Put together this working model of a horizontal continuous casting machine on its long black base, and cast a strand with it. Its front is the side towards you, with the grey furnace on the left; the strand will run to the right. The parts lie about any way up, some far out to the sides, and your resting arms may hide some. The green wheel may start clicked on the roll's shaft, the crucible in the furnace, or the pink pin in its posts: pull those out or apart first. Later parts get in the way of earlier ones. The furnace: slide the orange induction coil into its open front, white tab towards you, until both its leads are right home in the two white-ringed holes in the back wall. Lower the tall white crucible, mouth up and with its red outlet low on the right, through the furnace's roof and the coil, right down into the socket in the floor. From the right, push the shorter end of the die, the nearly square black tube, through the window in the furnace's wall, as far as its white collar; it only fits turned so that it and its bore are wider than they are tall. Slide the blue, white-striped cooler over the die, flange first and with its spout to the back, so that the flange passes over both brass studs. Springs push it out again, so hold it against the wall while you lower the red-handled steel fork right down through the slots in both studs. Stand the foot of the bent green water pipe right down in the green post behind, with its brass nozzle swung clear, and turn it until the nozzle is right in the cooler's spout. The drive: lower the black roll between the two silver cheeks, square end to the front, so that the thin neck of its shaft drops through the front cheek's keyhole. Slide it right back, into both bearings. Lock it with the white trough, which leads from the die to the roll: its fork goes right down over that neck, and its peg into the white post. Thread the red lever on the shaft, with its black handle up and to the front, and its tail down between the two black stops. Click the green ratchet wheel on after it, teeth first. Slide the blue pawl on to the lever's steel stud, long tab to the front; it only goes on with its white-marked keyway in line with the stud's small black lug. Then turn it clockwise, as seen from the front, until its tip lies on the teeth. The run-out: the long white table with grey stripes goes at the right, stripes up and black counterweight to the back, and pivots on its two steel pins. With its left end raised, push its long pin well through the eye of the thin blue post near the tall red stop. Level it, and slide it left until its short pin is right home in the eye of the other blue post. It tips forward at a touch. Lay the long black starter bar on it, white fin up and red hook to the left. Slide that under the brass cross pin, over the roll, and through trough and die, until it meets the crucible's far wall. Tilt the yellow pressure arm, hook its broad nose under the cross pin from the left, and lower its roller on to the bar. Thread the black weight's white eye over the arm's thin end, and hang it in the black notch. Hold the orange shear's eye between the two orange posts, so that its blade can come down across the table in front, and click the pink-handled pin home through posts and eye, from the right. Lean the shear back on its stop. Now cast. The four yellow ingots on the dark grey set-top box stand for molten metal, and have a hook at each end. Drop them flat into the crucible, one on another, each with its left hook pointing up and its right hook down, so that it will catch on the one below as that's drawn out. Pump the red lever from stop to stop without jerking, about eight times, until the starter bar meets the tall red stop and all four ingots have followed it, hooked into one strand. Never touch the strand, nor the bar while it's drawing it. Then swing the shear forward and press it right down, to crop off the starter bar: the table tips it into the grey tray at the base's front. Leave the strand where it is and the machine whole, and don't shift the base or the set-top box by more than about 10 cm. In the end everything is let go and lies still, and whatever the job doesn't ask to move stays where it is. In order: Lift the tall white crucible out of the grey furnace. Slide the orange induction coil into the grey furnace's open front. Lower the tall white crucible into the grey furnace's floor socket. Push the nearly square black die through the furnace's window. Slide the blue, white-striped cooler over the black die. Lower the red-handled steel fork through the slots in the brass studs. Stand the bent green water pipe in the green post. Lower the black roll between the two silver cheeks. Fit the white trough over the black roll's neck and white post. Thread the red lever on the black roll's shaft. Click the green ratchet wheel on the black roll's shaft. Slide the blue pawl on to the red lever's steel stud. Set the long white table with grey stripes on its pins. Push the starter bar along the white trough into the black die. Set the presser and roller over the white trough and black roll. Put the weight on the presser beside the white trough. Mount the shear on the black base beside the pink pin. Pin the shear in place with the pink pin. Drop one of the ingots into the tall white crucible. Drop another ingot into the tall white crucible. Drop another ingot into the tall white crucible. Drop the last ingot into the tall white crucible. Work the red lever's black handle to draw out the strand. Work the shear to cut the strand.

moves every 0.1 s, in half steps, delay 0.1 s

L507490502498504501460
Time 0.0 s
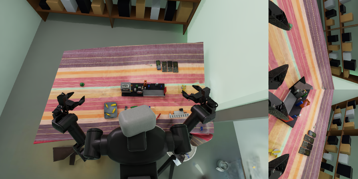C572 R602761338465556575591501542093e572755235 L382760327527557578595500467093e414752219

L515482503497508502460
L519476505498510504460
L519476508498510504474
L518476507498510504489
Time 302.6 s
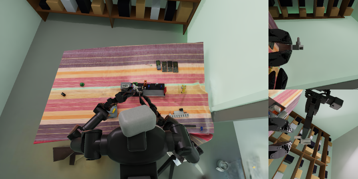C572 R507758319440469574576449540022e589744212 L498747331585474546550511414015e396743237

hold
L499504498
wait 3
R492496509
R486492518501502502500
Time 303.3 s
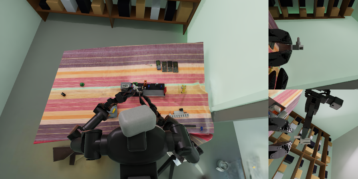C572 R507758319440469574576449540022e589744212 L498747331585474546550510414015e396743237

R483486521
R483490518
R485490517
R485490514500500503500
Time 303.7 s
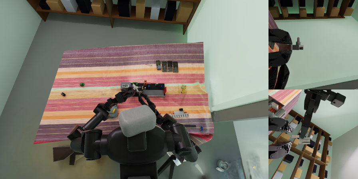C572 R504757323441468574577449539022e587746214 L498747331585474546550510414015e396743237

R489492508
R490494507
R490494510
R490494510
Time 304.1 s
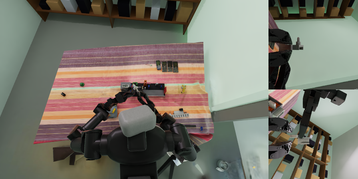C572 R503755325441468574577450539022e585747215 L498747331585474546550510414015e396743237

R489494508
R490496507
R492494506
R492496506
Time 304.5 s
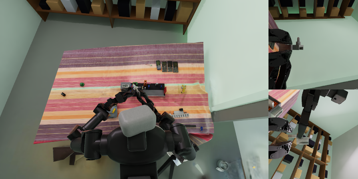C572 R501754327442468574577450539022e584748216 L498747331585474546550511414015e396743237

R492496506
R492496506
R494498505
R492496503
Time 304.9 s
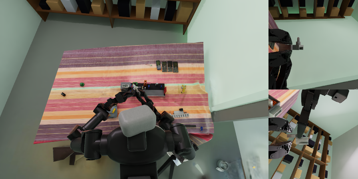C572 R500754329442468574577450539022e584749217 L498747331585474546550511414015e396743237

R491498504
R492496506
R492496506
R492496506
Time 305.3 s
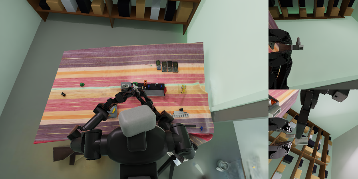C572 R499753330442468574577450539022e583749218 L498747331585474546550511414015e396743237

R491496504
R494498502498502501478
R497500500498502501478
R498500497498500501485
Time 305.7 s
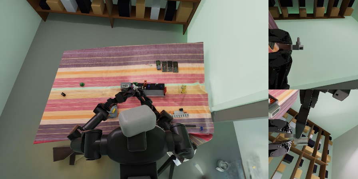C572 R498753331442468575577450539013e582750218 L498747331585474546550511414015e396743237

R502498499501500502491
R502498499501500502491
R502498499500500500491
hold
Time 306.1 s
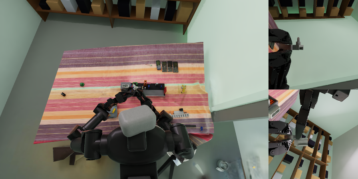C572 R498753331442468575577450539010e582750218 L498747331585474546550511414015e396743237

hold
hold
hold
L501500502500500500514
L500500503500500500511
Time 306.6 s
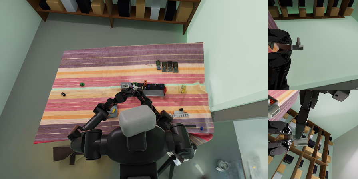C572 R498753331442468575577450539010e582749218 L498747331585474546550511414015e396743237

L500500503500500500509
L500496500
L502496499
L502496499
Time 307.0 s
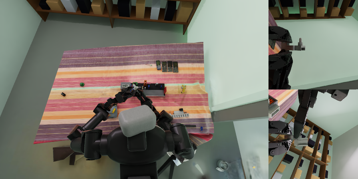C572 R498752331442468575577450539010e582749218 L498748331585475546550510414024e396743236

L502494499
L491498494
L480500487
L475504484
L476506485
L482504489
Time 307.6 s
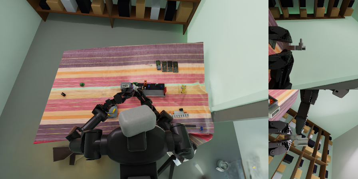C572 R498753331442468575577450539010e582749218 L494749329585474546550510414024e394741235

L483502491
L484502489
L484502489
L484502489
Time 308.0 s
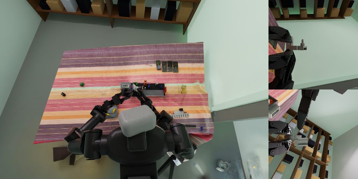C572 R498753331442468575577450539010e582749218 L491750328585474546550510414024e392740234

L486500491
L487500492
L490500493
L490500493
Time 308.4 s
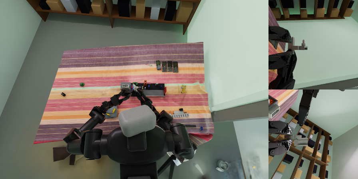C572 R498753331442468575577450539010e582749218 L488751326585474546550510414024e391739232

L492500493
L491500494
L491498494
L491498494
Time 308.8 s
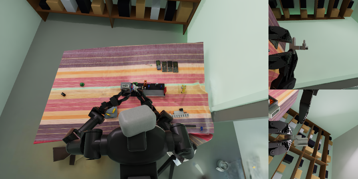C572 R498753331442468575577450539010e582749218 L486751325585474546550510414024e390738232

L492498493e503502490
L492500493e503502490
L492500493
L492498493
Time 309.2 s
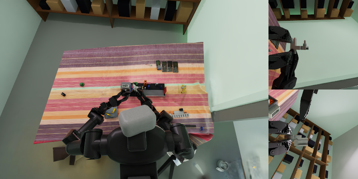C572 R498753331442468575577450539010e582749218 L484752324585475546550510414024e390738230

L491498494
L492498496
L496498495
L499496496
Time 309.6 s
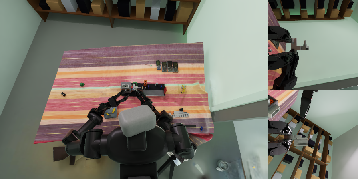C572 R498753331442468575577450539010e582749218 L483752324585474546550510414024e390738230

L500496497
L500494500
L500494500
L500494500
L502494499
L502494499
L500496500
L500496500
L500496500
L502494499
L502494499
L502496499
L502496499
R502508506495500496491 L496508498498498501500
R504516509492498493491 L492518496497498502500
R504514509491496492491 L490526493495498504500
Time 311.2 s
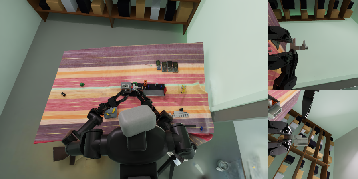C572 R498754332441471575576450540010e583749218 L482753323585475547551510414024e389737229

R507516512490496490491 L490528493495498506500
R506512511491496492491 L488530494495498506500
R506508508495498494491 L491522494495500504500
R505506506495498494491 L491522494495498504500
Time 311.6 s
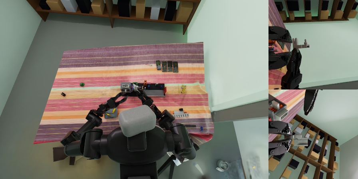C572 R499758334438480576572448546010e585748218 L480758323585479549551509415024e388736228

R504510509494498492491 L491526494495498506500
R506510511494498492491 L490530493495498506500
R504510509492498493491 L488528494494498505500
R504510509492498493491 L490530493494498505500
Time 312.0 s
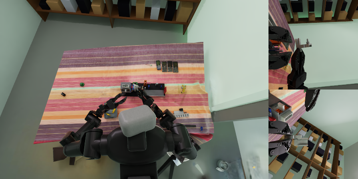C572 R500761335436487576568446549010e587747218 L478763322585484551552507415024e388735227

R504508509492496493491 L488530494495498506500
R506506508495498494491 L491526494495498506500
R505502506495498494491 L491526494494498505500
R502504506494496492491 L491526494494498505500e503500488
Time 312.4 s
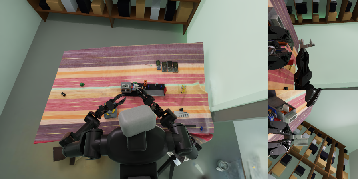C572 R501764337434495575565446554010e589746218 L476768321584489553554506416024e387734226

R502502506494498492491 L488528494494498505500
R502502506492498493491 L488528494495498506500
R501500504492496493491 L490530493495498506500
R504502505494496492491 L490530493495498506500
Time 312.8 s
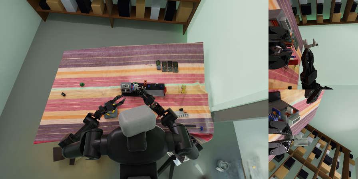C572 R501766338432503574561446558010e590746219 L473774320584494555555505416024e387734225

R504500505495498494491 L491524494495500504500
R502498506495498494491 L491524494495500504500
R501498504494498495491 L489528496494498505500
R502496506494498495491 L490530493493498508500
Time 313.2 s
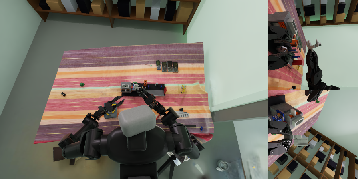C572 R501768338432511572557446562010e592745219 L471778320583499555556503417024e386734224

R502496506494496492491 L490530490495498506500
R502496506494496492491 L490528490494498505500
R500494507495498494491e497502502 L490530493494498505500
R499494506496498495491e494504502 L492526493495498504500
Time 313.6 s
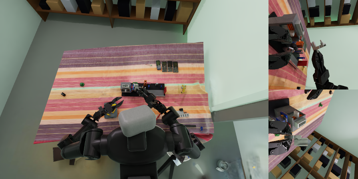C572 R502769339431519570552447566010e593745220 L469784319582504557557502418024e386733223

R501494504495498494491 L492526493494498505500
R502496506494498492491 L493528490494498505500
R499494506495496494491 L491528492494500505500e504502489
R499494506495496494491 L491530492494500505500
